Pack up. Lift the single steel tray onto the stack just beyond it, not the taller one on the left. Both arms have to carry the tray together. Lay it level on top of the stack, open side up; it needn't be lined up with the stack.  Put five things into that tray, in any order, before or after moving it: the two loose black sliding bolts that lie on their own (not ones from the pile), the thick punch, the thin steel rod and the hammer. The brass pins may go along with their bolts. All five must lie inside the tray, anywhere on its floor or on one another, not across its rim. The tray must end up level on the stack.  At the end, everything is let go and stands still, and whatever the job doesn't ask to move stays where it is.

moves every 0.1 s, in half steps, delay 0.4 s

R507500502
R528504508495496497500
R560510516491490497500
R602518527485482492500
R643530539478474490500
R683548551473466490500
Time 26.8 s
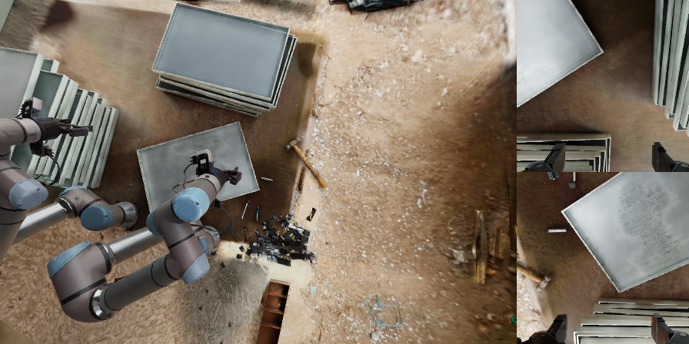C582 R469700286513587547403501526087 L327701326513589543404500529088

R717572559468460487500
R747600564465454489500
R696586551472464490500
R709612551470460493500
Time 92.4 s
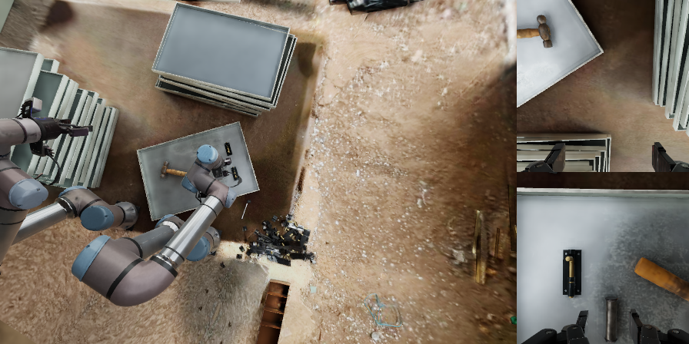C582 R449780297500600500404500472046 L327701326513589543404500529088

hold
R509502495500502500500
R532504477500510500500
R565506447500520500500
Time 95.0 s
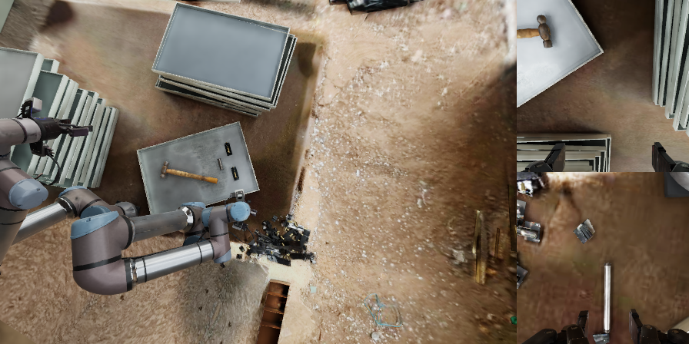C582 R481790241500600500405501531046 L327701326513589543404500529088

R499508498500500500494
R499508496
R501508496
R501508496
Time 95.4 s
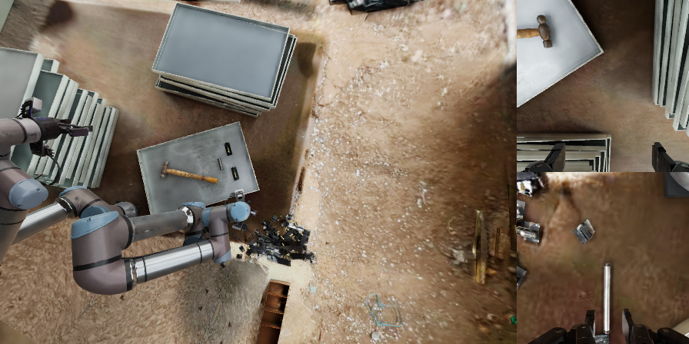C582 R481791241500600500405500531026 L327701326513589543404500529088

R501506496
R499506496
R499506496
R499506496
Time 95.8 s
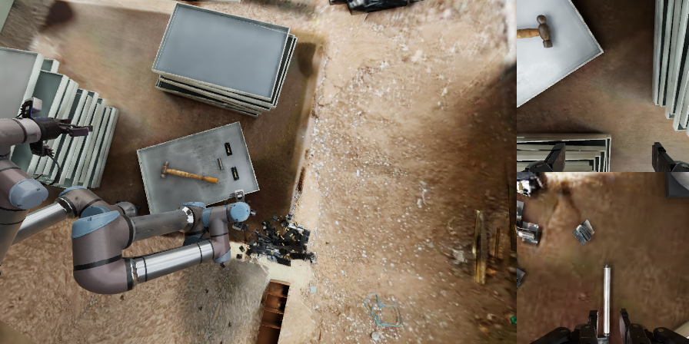C582 R481792241500600500405500531026 L327701326513589543404500529088

R501508496
R501508496
R501508496
R499508496
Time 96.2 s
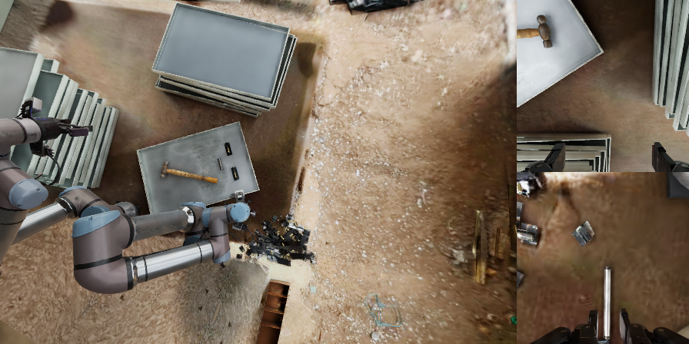C582 R481793240500600500405500531026 L327701326513589543404500529088

R499506496
R499506498
R499506498
R501508497
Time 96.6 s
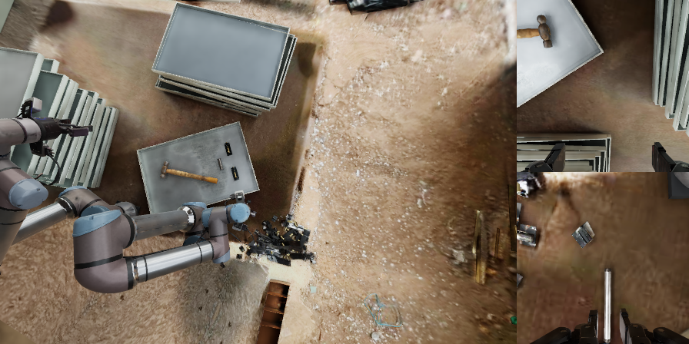C582 R481794240500600500405500531026 L327701326513589543404500529088

R501508496
R501508496
R501508496
R499506496
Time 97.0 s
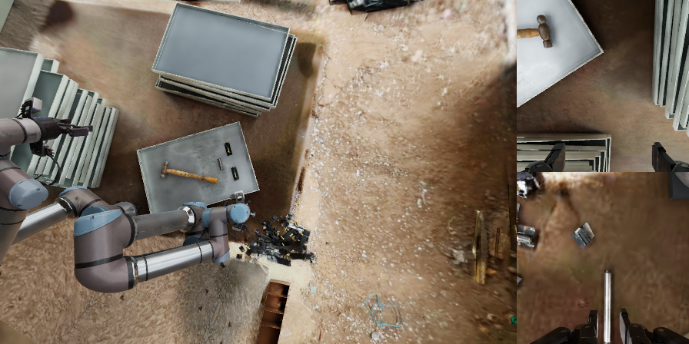C582 R481794239500600500405500531026 L327701326513589543404500529088

R499506496
R499506496
R499506496
R501508496
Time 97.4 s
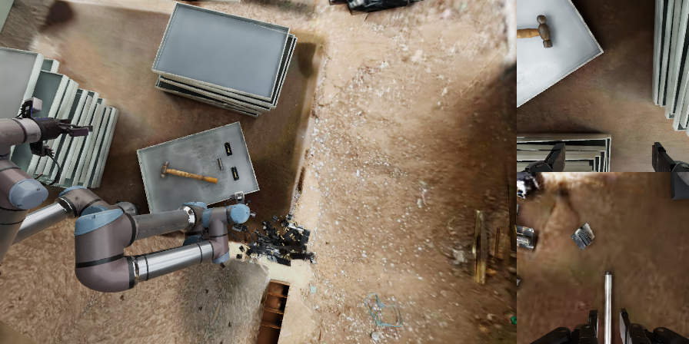C582 R481795239500600500405500531026 L327701326513589543404500529088

R501508496500502500500
R501506497
R499506498
R500506500
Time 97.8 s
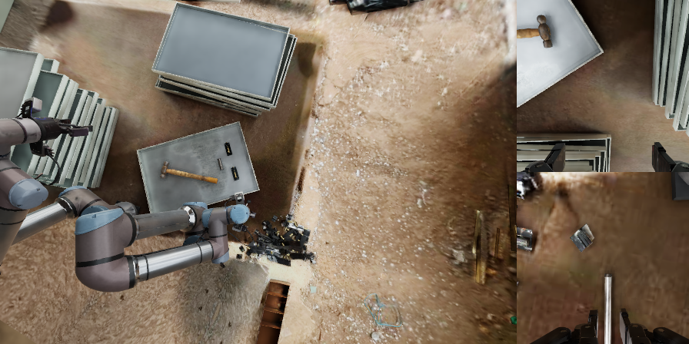C582 R480796238500600500405500531026 L327701326513589543404500529088

R500508500
R500508500
R500508500
R500508500
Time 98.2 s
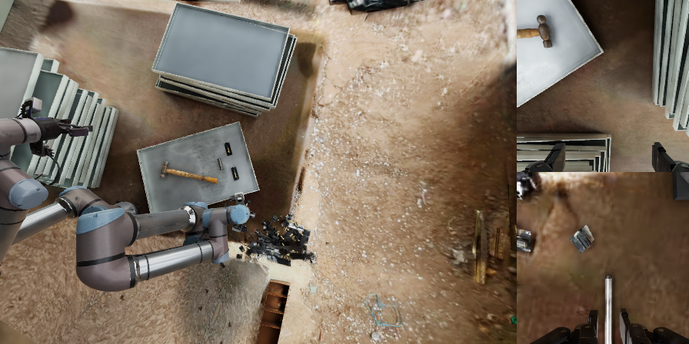C582 R480797238500600500405500532026 L327701326513589543404500529088

R502508499
R502508499
R502508499
R500508500
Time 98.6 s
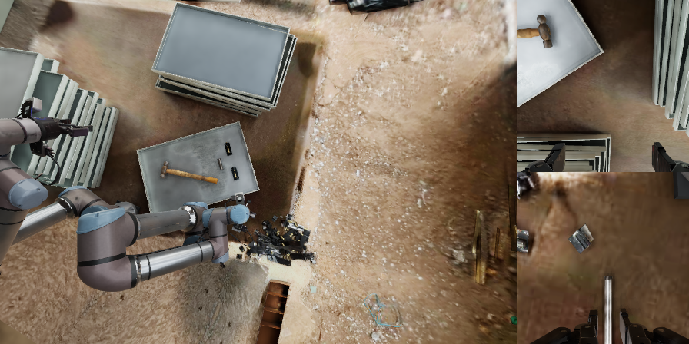C582 R480798238500600500405500532026 L327701326513589543404500529088

R500508500
R500508500
R500508500
R500508500
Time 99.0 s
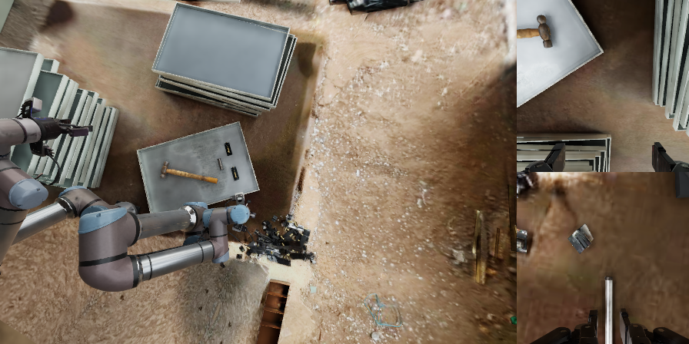C582 R480799238500600500405500532026 L327701326513589543404500529088

R501506502
R503506501
R503504501
hold
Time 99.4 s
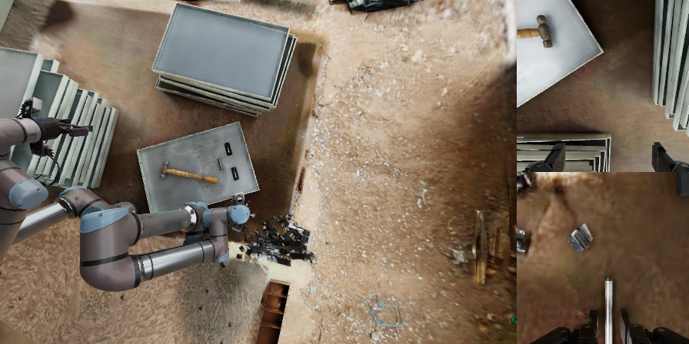C582 R480800238500600500405500532026 L327701326513589543404500529088

hold
R500502500
hold
hold
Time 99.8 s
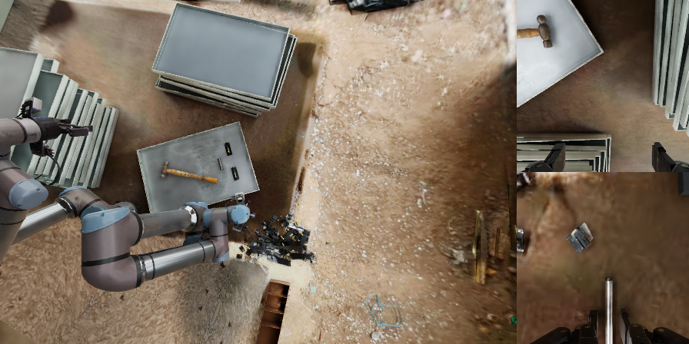C582 R481800238500600500405500532026 L327701326513589543404500529088

hold
hold
R500502500
hold
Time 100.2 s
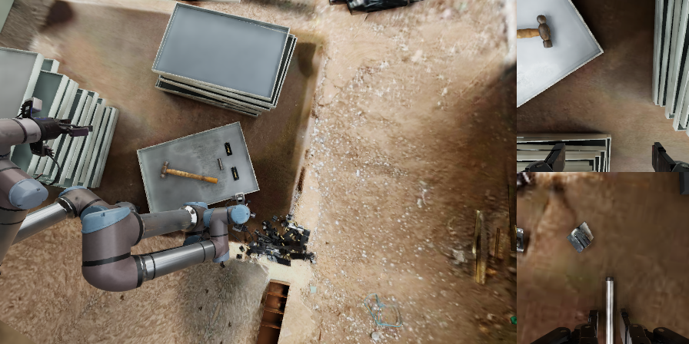C582 R481801238500600500405500532026 L327701326513589543404500529088

hold
hold
hold
R500502500
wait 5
R500498500500500500474
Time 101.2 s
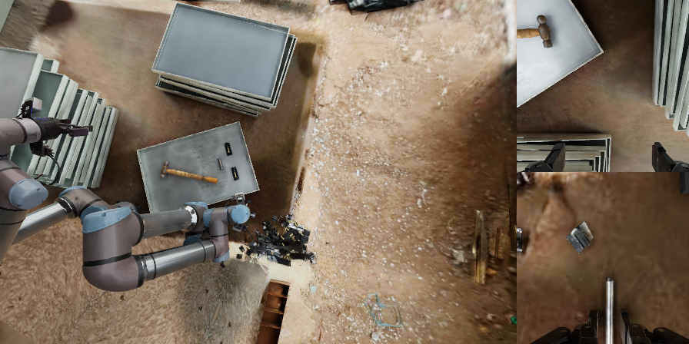C582 R481801238500600500405500532026 L327701326513589543404500529088

R500498500500500500474
R500498500500500500474
hold
R500498500500500500489
R500500500500500500492
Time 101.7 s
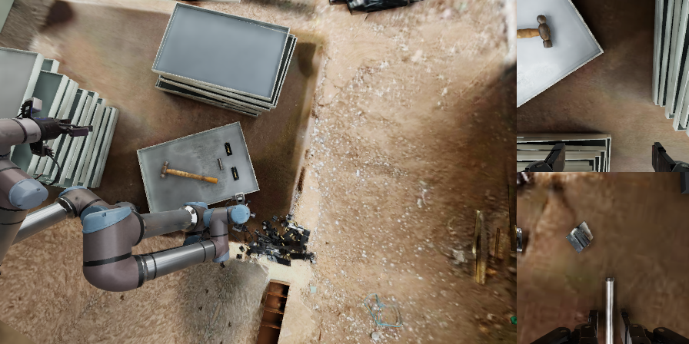C582 R481801238500600500405500532025 L327701326513589543404500529088

R502500499500500500492
R502500499500500500492
hold
hold
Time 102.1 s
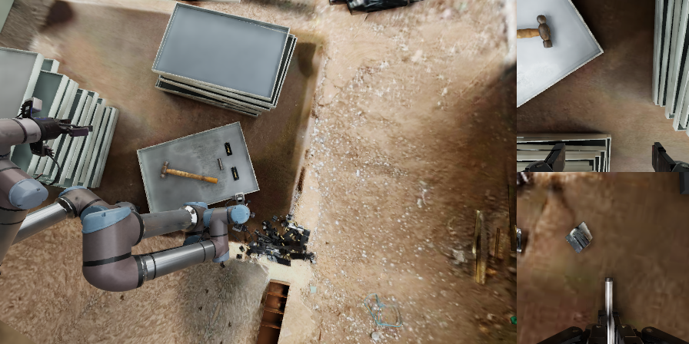C582 R481801238500600500405500532007 L327701326513589543404500529088

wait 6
R498492501
R498486501
R498466501
R498446501
R492416509
R485390518
R471388535
R458394550
R462424544
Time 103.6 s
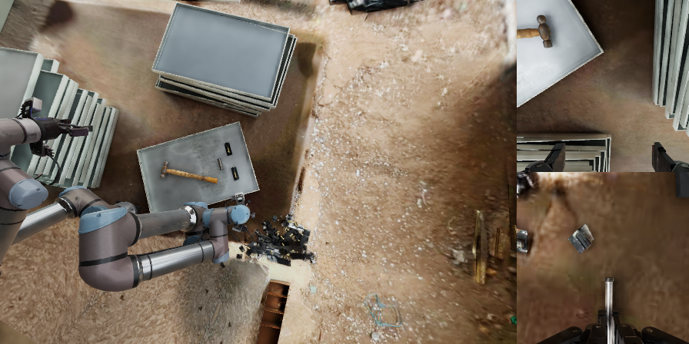C582 R481796238500600500405500532008 L327701326513589543404500529088

R471452533
R483474518
R490486509
R495494504
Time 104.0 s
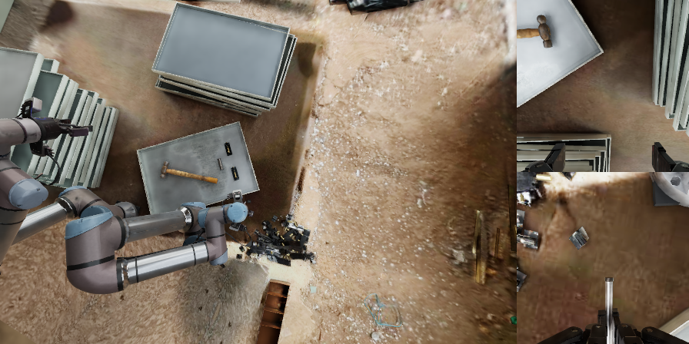C582 R477784242500600499405500532008 L327701326513589543404500529088

R497496503
hold
hold
hold
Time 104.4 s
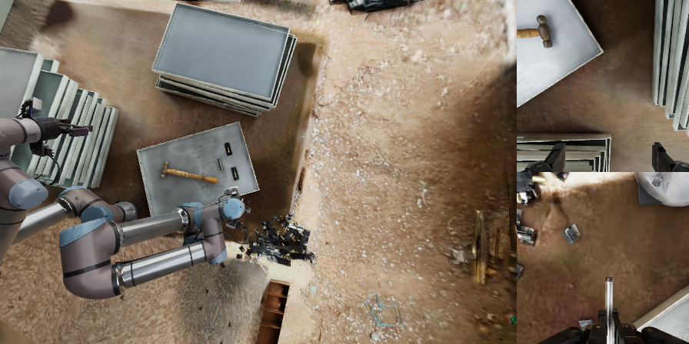C582 R475780244500600499405500532008 L327701326513589543404500529088

hold
R499502504
R498500520500494500492
R492502545500486500492
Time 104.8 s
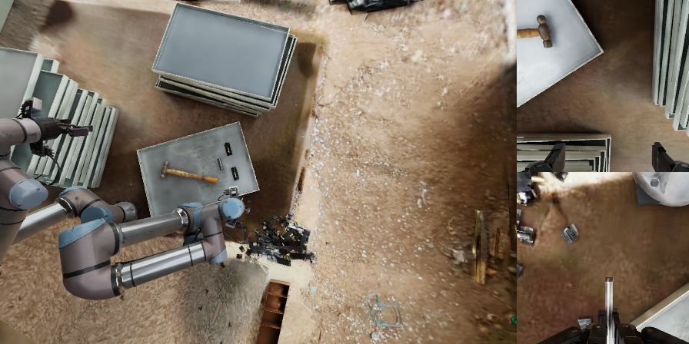C582 R475780245500600500405500532008 L327701326513589543404500529088

R485502575500476500492
R470504607500466500492
R453510638500458500492
R431516662500452500492
R405524679500448500492
R378534686500444500492
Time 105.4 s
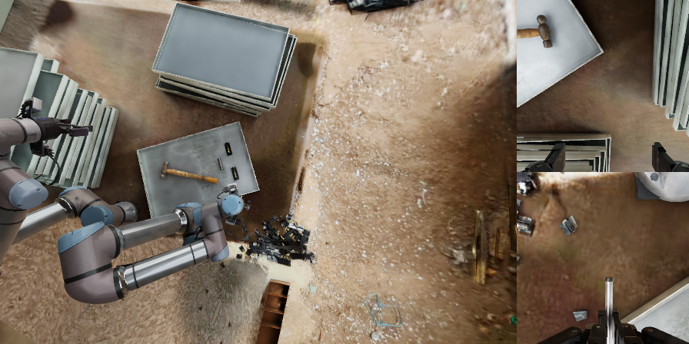C582 R474780251500600500403500526008 L327701326513589543404500529088

R352542684500444500492
R334548673500446500492
R323552653500448500492
R328552629502454499492
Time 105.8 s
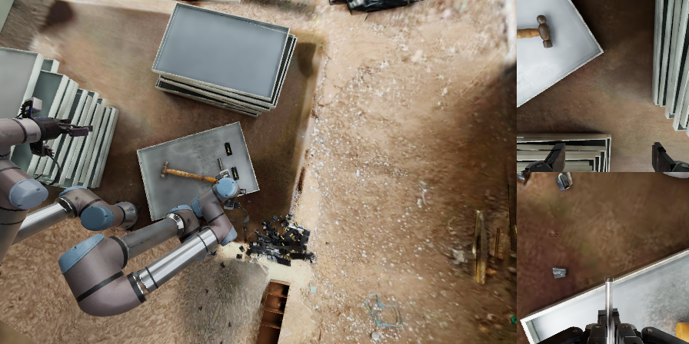C582 R465782270500600499400500506008 L327701326513589543404500529088

R346546600502462499492
R380536569500472500492
R420524543500482500492
R453516524500490500492
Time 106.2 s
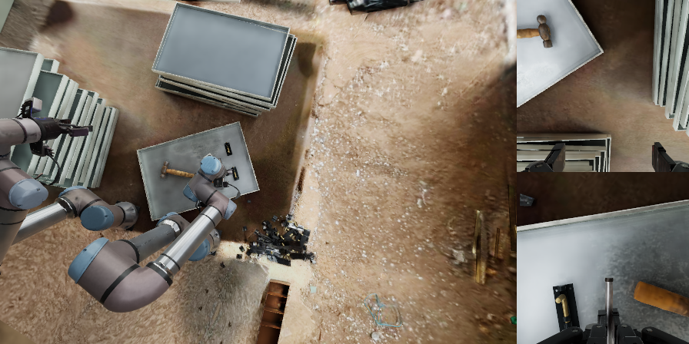C582 R446788291500600499401500483008 L327701326513589543404500529088

R477508512
R489506506
R495502504
hold
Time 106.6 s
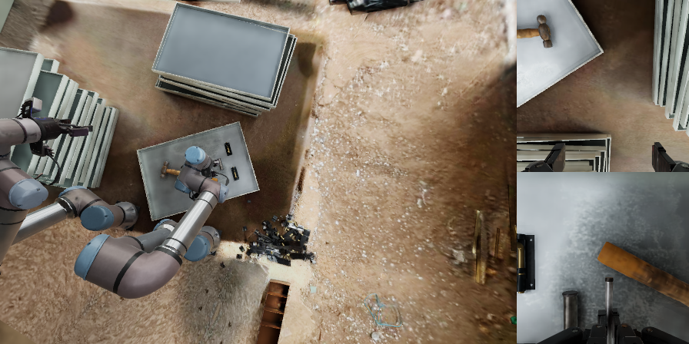C582 R432792299500600500404500472008 L327701326513589543404500529088

hold
hold
hold
hold
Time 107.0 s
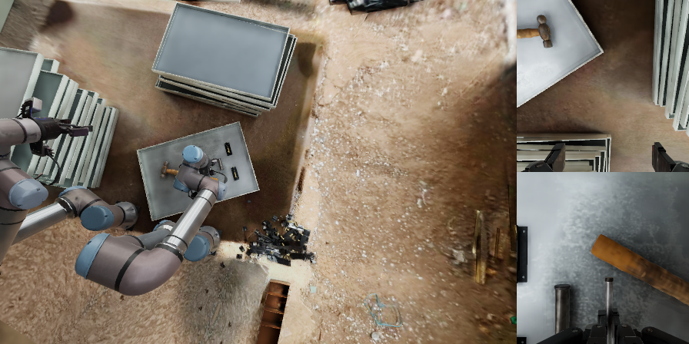C582 R431792299500600500404500471008 L327701326513589543404500529088

R502512499
R502524499
R502536499
R501544496
R499540496
R499536496
R499526498500500500538
